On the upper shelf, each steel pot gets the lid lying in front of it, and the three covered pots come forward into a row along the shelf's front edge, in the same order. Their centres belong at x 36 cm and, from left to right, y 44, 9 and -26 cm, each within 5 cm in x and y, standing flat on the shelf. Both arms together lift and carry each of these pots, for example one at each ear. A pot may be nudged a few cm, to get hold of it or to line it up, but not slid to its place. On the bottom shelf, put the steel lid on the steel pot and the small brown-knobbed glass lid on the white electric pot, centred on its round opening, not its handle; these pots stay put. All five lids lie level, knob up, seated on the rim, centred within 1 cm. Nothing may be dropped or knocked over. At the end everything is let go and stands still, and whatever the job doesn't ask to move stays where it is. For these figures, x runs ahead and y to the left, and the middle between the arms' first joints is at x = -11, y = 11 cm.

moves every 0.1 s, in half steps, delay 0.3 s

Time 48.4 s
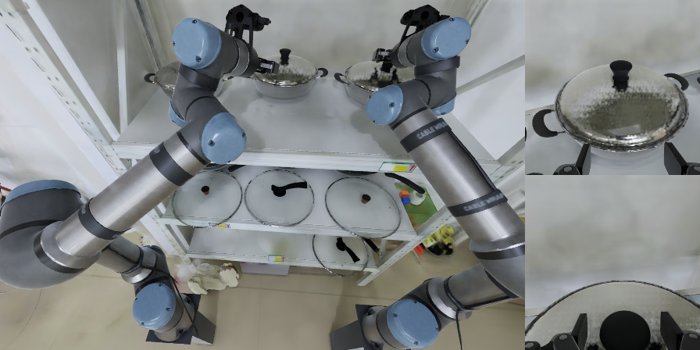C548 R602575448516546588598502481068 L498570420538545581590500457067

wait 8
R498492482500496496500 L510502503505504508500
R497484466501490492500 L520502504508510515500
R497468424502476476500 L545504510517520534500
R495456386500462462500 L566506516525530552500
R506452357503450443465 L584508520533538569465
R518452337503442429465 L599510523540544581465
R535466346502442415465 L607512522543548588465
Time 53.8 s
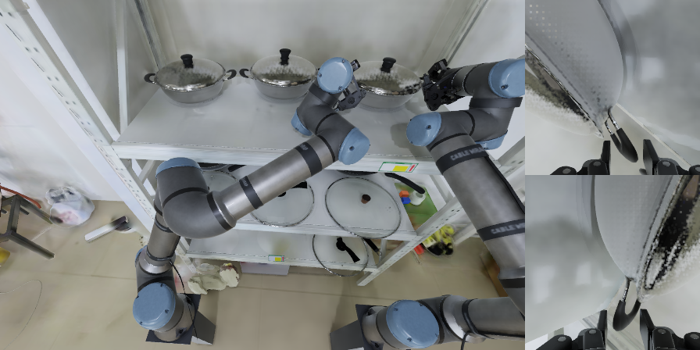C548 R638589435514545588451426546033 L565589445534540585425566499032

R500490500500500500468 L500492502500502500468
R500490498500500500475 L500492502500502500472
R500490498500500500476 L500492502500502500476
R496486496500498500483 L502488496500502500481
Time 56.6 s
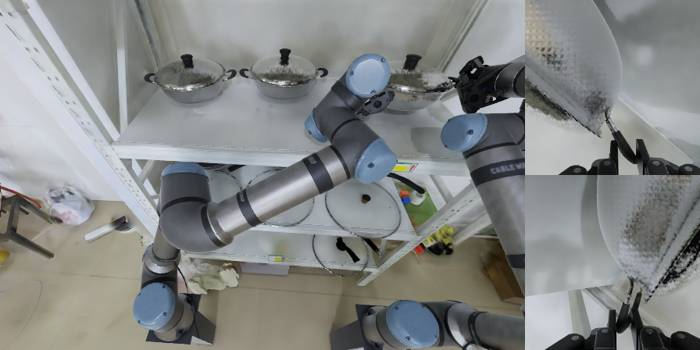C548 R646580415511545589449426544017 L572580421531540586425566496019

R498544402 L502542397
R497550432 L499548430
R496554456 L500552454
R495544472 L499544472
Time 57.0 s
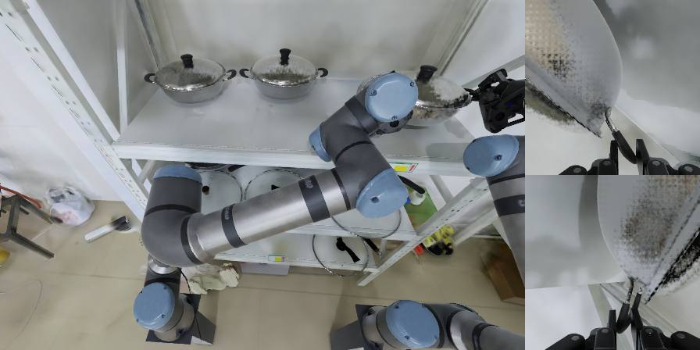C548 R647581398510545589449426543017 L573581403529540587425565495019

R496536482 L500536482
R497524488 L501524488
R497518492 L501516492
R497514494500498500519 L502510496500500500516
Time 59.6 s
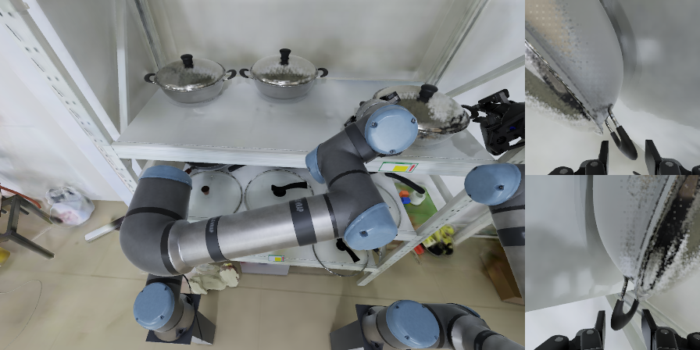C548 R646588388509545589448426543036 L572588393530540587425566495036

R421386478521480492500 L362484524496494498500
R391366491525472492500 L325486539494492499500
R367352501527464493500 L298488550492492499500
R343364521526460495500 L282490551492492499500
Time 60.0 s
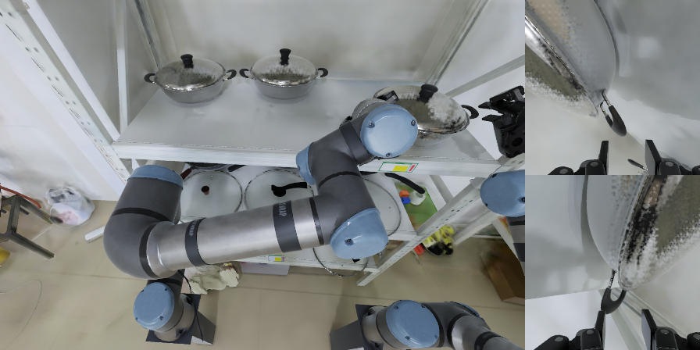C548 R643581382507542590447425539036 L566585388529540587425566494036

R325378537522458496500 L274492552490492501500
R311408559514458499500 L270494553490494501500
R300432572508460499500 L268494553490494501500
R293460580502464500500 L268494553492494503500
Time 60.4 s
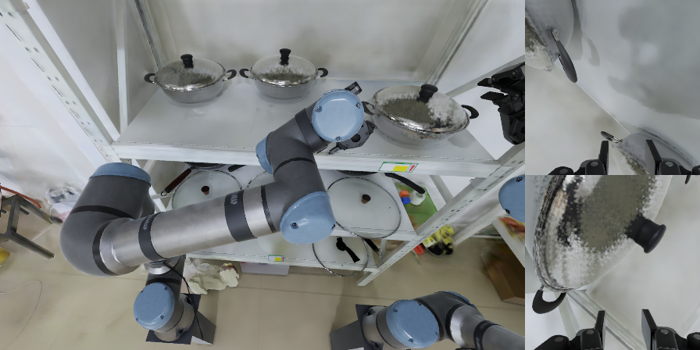C548 R628565382496532595440423523036 L543583394526543587426566490036

R289480585498466500500 L268492553492492503500
R285500585496470498500 L268490553494490501500
R285514583494474497500 L268488553494490501500
R283526579492476497500 L268488551496486500500
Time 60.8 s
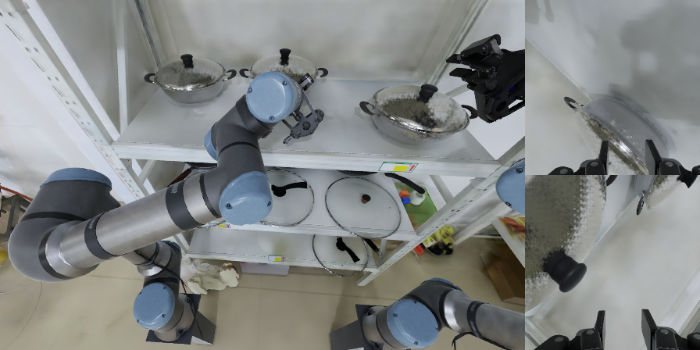C548 R605556390480528594437423509036 L515582400524546586426565485036

R282534575491478495500 L268486551496484498500
R282538569491482495500 L268486549498480498500
R281542566491484495500 L267486547498478498500
R281544562493486495500 L265486543500474498500
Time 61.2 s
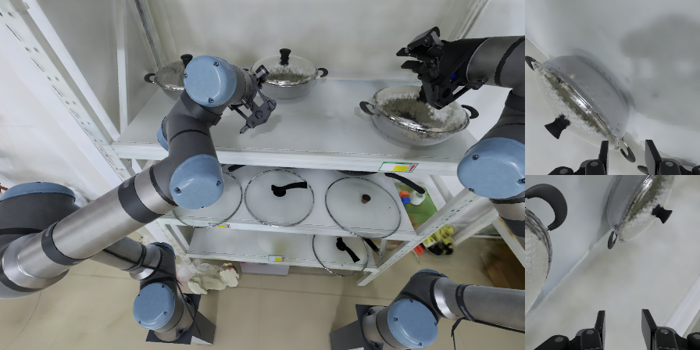C548 R580556401469530590435424504036 L488580407520548585426565480036

R281544558493488495500 L265488541502472498500
R278542554495492494500 L265490541504470498500
R278542552495496494500 L265492541504466498500
R278540552497500494500 L265498547504464500500
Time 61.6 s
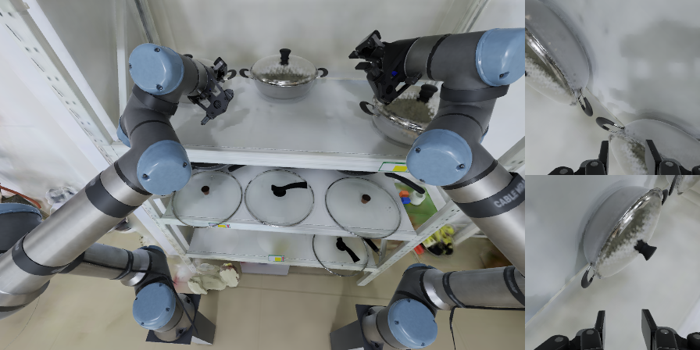C548 R554561409464534587434425502036 L460578413512549586429565473036

R278540552499502494500 L266502551504462502500
R280542556501506494500 L277514564505462506500
R283542561501510494500 L288526577505464508500
R288550571501514494500 L327532577505470508500
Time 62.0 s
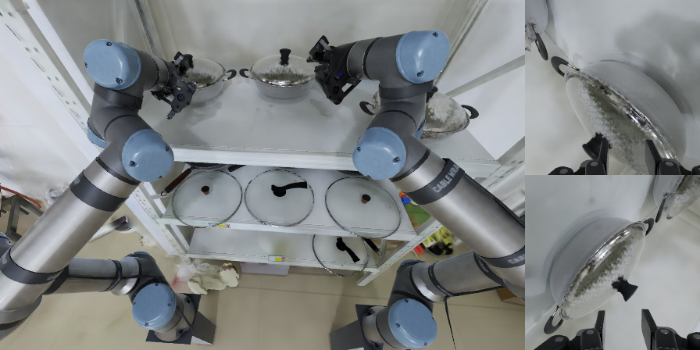C548 R528566416463536585432427501036 L431577418501548588434566465036

R293556578502516496500 L362536572503476508500
R308566589499518494500 L409528553503484506500
R320574596499520494500 L445520533500490504500
R356570586500518496500 L472512519
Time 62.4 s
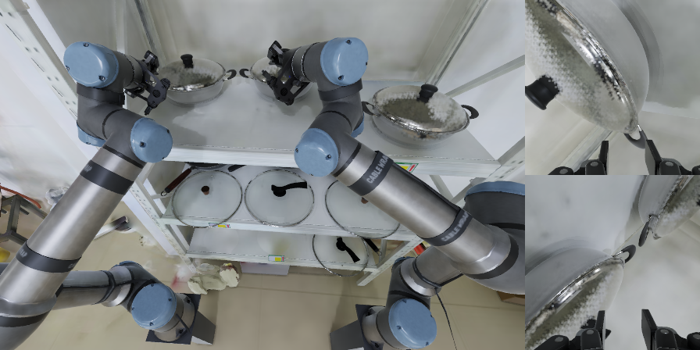C548 R502571423467537587430428504036 L407579427486546588438566456036

R387564575500514496500 L487508509
R427548551500510498500 L495506507
R455532533500506498500 L498504504
R475520516 L500504502
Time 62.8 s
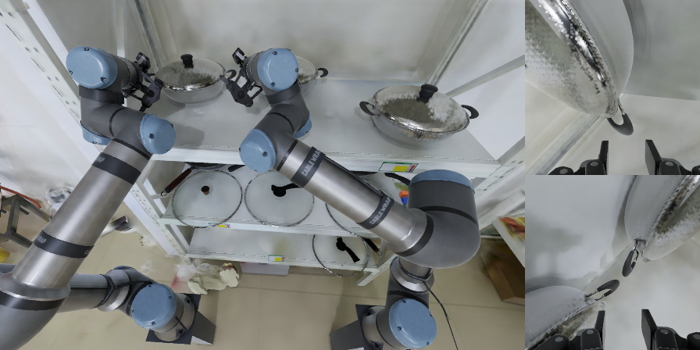C548 R480578434474537589429430509036 L398582431481545587439565454036

R489510507
R494506503
R496504500
hold
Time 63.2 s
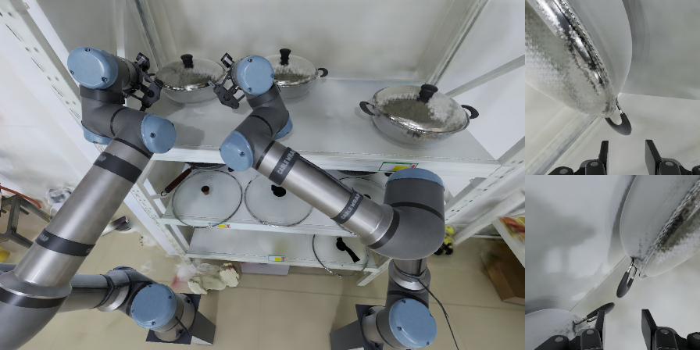C548 R473583439477537590429430511036 L397582432480545587440564453036

hold
hold
hold
hold
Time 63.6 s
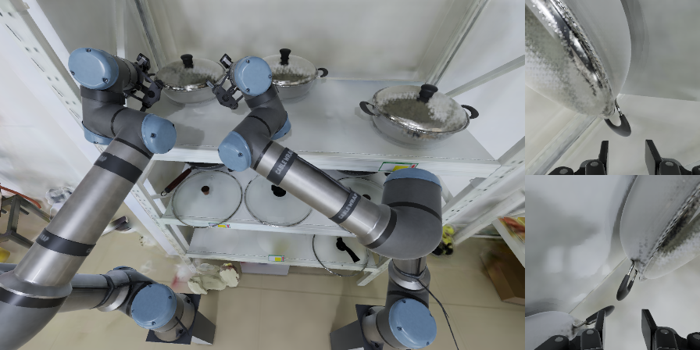C548 R473583440478538590429430511036 L398583432480545587439564453036

hold
R497502508 L495502509
R494506517 L492506517
R482516538498500500500 L484516540
R474526559 L478522558502502500500
R471532575 L475530573
R472536585 L474534583
R477532577 L479532572
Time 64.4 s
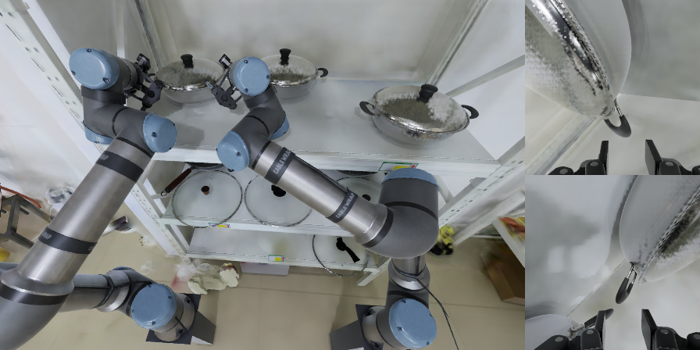C548 R472584441478538590429430512036 L397583434480545587440564453036

R482526566 L484528562
R490518545 L490518543
R495512529 L493512527
R498504516500500498489 L495504515500500500489
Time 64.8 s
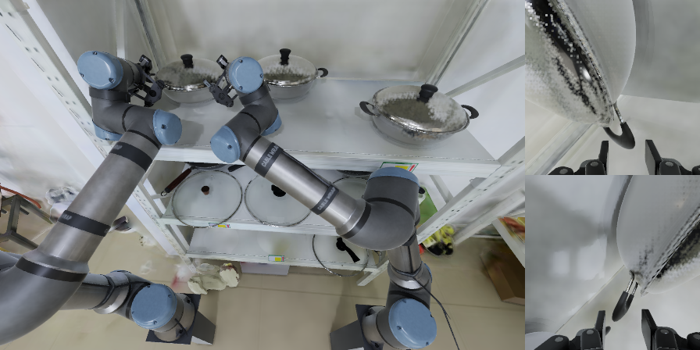C548 R468588450478538590429430512036 L394587443481545588439565454036

R499500510500500498489 L499498508500500500489
R501496506500500498464 L498494504500500500464
R500492504500500500464 L500490504500500500464
R502492504500500500474 L500492502500500500470
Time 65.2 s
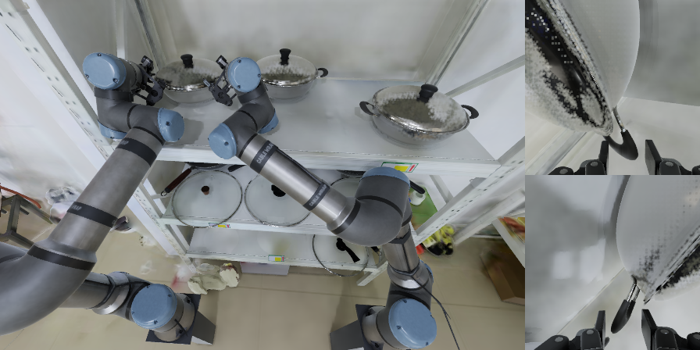C548 R467589454478538590429431512036 L393589446481544588439565454036

R502492502500500500476 L500494502500500500475
R498488498500500500483 L502488500500500500481
R498484496500500500483 L502482498500500500481
R496474480500500500483 L502472484500500500482
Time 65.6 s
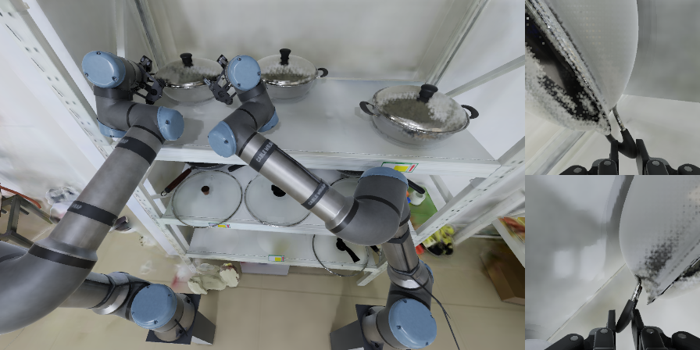C548 R467589455478538590429431512018 L393588447481544587439565454019

R497464466 L501462470
R494466460 L500464462
R496468456 L500466460
R497476466 L501474470
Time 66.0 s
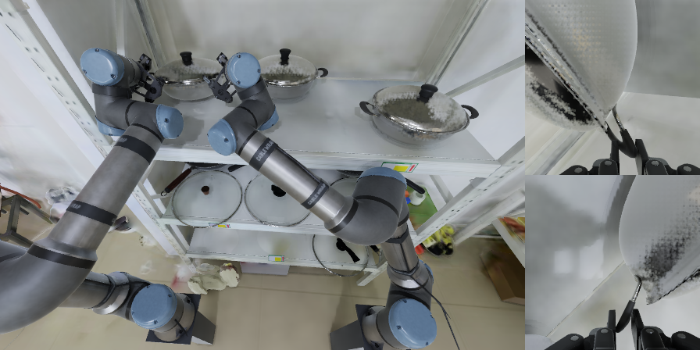C548 R467587454478539590429431513017 L392587446480545587439565453018

R496484476 L502484480
R497492486 L503490490
R497496490 L502494496
R497498494 L502496498
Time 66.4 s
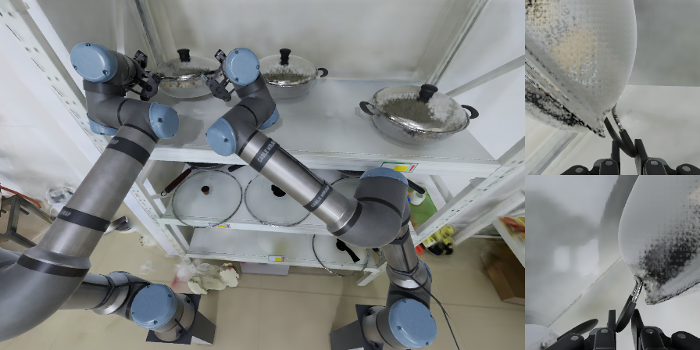C548 R467583450479538590429431513017 L392583442480545587439564453017

R498498496 L502496500
R498498496 L502496500
R498498496 L504496500
R505496485 L509494487
R511492473 L514490477
R525486443 L527484445
R538482418 L540480418
R541480389500498500490 L543480389
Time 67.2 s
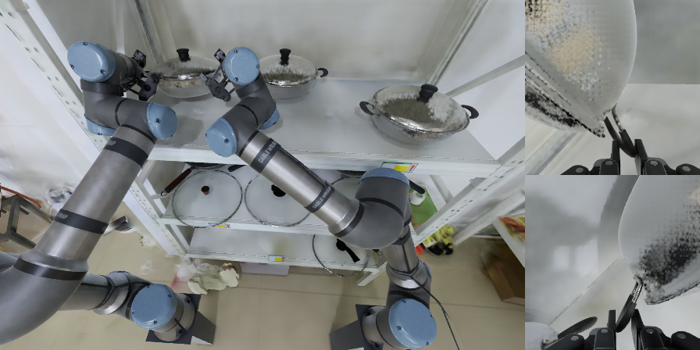C548 R467583449479539590429431513017 L392582440480545587439565453016

R544482369 L546482369
R534490356 L536490354
R523498347 L527498347500500498490
R513510348500496500490 L517510348
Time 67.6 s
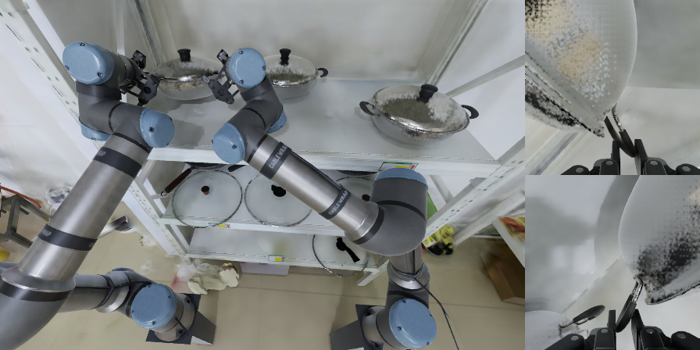C548 R471581440478539590429431512017 L396580431480545587440565453016

R508520351 L510518350
R502534377 L504534381
R501546403 L501544409
R498552434 L500550442
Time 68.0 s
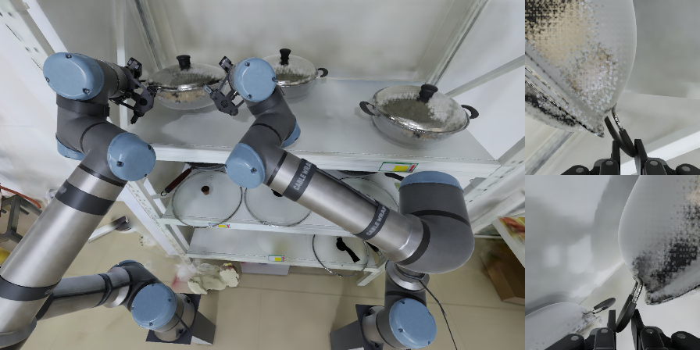C548 R475580423478538590429431512017 L400579413480545587440565453016

R498554456 L500552464
R497544474 L500544478
R498536482 L501536486
R499526490 L501528492
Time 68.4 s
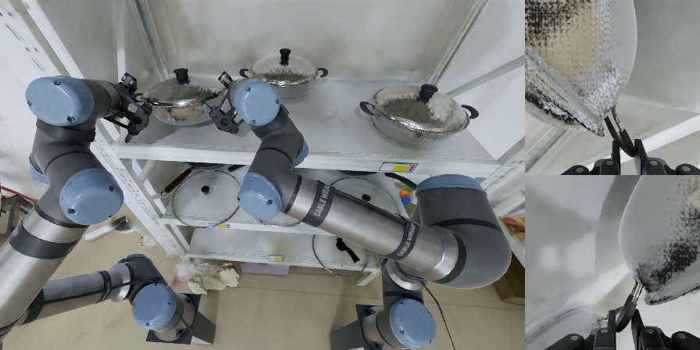C548 R475584410477538589428431511017 L400584401480545587440565453016

R499518494 L502518496
R498512496500500500519 L502512500500500502518
R498508498500500500518 L502508500500500502518
R498504500500500500518 L502506502500500502518
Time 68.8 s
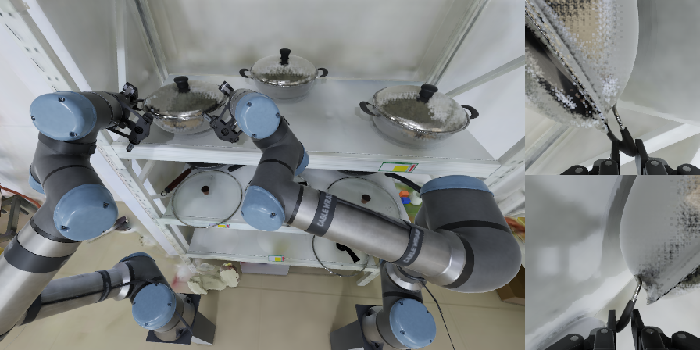C548 R475589408477538589429431511018 L400588399481544587440566454017

R498504500498500500518 L502504502500500500518
R500502500498500500511 L502502502500500500517
hold
hold
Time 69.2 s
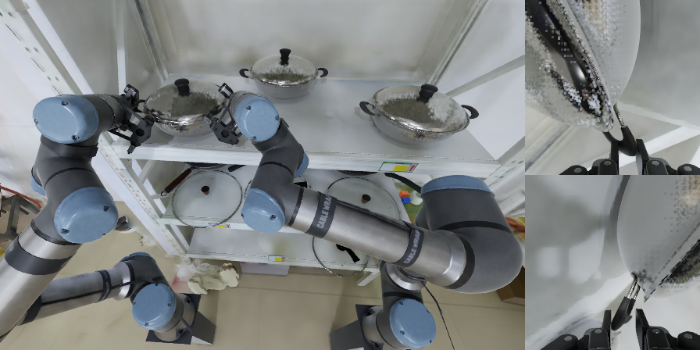C548 R475589407477538589429431511031 L400589399480544588440565454026

hold
hold
hold
hold
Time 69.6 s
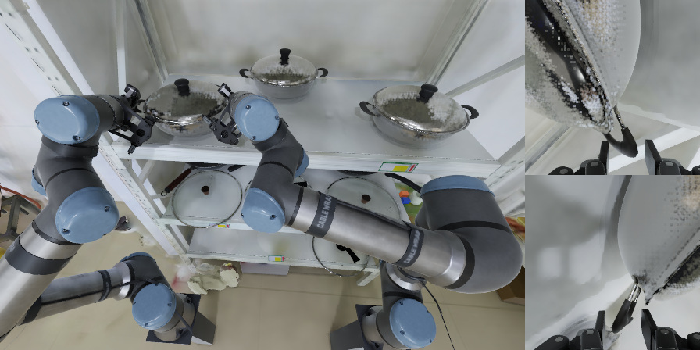C548 R475590407477539589429431512036 L400589399480544588440565454035

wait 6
R501496490 L501494490
R504492482 L502490482
R512480455 L508478455
R517472430 L514468436
R516474438 L512470441
R527476465 L516456460500502504500
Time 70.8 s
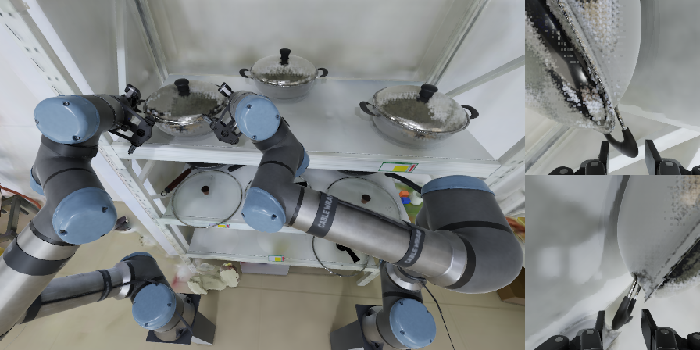C548 R475589407477539589429431512036 L401589398480544587440565453035

R538482496498500498500 L519446486499504508500
R574478537495500494500 L546412518497510514500
R607472568491500491500 L572382541496514520500
R643466589489500489500 L607366566498518524500
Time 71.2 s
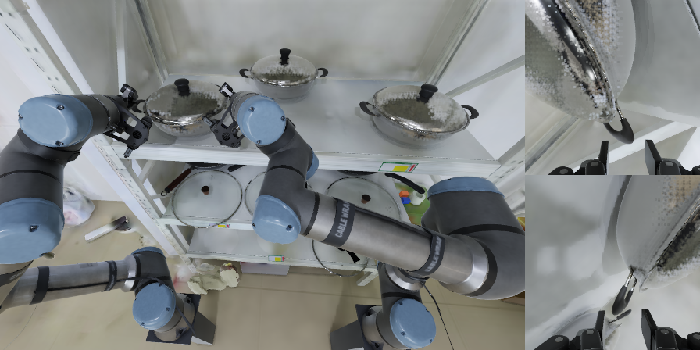C548 R477586401477539589429431512036 L402586392480545587440565453035

R670460600487500487500 L633358582500520524500
R689462604487500487500 L660370595504520522500
R701466603487502487500 L677386601506520520500
R709474600488504485500 L692418610508516519500
